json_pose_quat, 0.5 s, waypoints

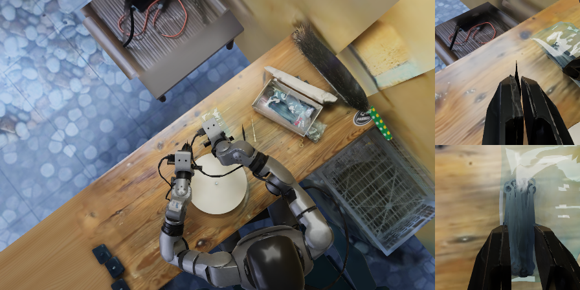R 386 46 12, 48 11 -87, 22 -98 0, 20. L 369 143 57, 81 -30 -50, -35 -94 1, 5. Camera 291 63 1175, 5 -2 -100, -30 -95 0
{"right": {"position": [0.386, 0.046, 0.012], "rotation": [0.030, -0.962, -0.107, -0.251], "gripper": 0.020}, "left": {"position": [0.369, 0.143, 0.057], "rotation": [0.092, 0.853, -0.150, 0.491], "gripper": 0.005}}

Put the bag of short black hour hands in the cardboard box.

{"right": {"position": [0.386, 0.045, 0.049], "rotation": [0.024, -0.962, -0.107, -0.249], "gripper": 0.013}, "left": {"gripper": 0.002}}
